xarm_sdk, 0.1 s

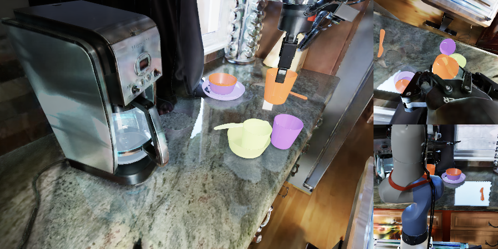R 411 -15 199, -3 2 -100, -30 95 3, 77. Camera 257 546 422, 53 -60 -60, -75 -66 1
arm.set_servo_cartesian([411.3, -14.9, 198.6, 178.5, -1.1, -162.6])
arm.set_gripper_position(738)

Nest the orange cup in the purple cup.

arm.set_servo_cartesian([353.6, -2.0, 189.4, 179.9, 0.0, -157.5])
arm.set_gripper_position(354)
